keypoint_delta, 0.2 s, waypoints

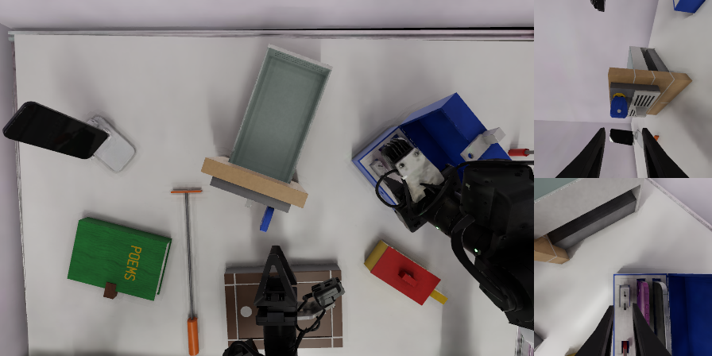R 211 498 -37, -32 87 37, 76 0 66, 25. L 3 462 -174, -6 4 100, 8 100 -4, 46. Camera 599, -2 100 -8, 100 2 0

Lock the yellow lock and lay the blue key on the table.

R499500500505500503499500497 L497498522486486502498494498
